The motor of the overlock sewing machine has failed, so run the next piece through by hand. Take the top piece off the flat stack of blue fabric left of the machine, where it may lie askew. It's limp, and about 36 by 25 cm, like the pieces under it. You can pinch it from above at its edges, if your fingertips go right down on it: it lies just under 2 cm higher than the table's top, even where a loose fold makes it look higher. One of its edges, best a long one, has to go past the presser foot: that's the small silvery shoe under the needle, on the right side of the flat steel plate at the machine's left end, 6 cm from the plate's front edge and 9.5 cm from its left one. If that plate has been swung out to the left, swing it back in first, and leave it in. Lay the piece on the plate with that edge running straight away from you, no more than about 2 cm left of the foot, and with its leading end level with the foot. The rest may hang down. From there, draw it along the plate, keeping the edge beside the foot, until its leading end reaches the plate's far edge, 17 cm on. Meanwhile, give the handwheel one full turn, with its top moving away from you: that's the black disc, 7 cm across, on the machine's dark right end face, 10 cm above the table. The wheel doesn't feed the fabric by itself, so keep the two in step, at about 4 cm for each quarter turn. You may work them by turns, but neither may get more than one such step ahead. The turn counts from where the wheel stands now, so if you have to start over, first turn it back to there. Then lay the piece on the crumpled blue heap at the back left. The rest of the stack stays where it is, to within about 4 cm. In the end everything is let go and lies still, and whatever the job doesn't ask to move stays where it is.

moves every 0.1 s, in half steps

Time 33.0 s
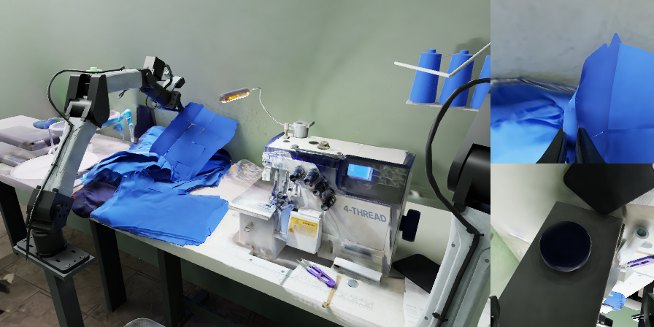C523 R604587398466576556452537420097 L435583576539558571587501451009

L425572565515502526492
L432576557512500525492
L436574551509498523492
L439576545506496522492
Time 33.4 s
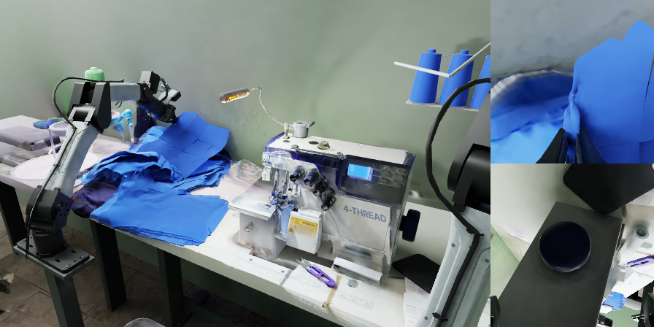C523 R604587398466576556452537420097 L426597585535559573585512449009

L447568537505496520492
L455556531504494518492
L463530520504494513492
L468512517505492511492
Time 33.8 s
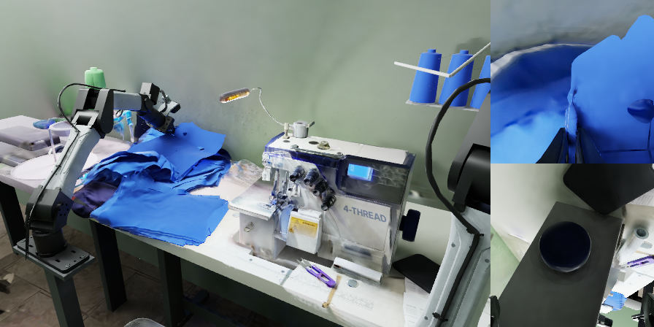C523 R604587398466576556452537420097 L424607588533562571584516448009

L469498515506492508492
L471496514505492506492
L471496514505492506492
L471496514505492506492
L471496514505492506492
